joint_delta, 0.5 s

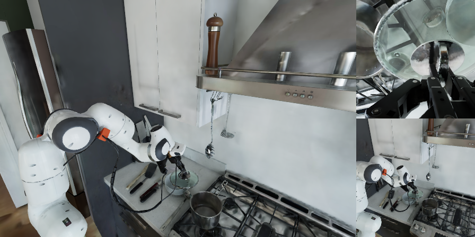R joints 14 2 -15 -133 -29 158 46, 611 -16 227, 40 -20 -89, 39 92 -3, 14. Camera 23 -592 889, 64 68 -36, 73 -68 0

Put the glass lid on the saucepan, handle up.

R459461458460577542356486
